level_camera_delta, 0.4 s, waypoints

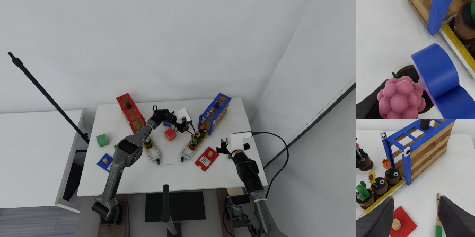R 217 805 412, -10 56 82, 99 0 12, 45. L 15 968 608, 52 82 24, 39 2 -92, 45. Camera 1032, -2 83 56, 100 2 0

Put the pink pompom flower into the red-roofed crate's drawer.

R500500500500500500499 L460378424490450504497
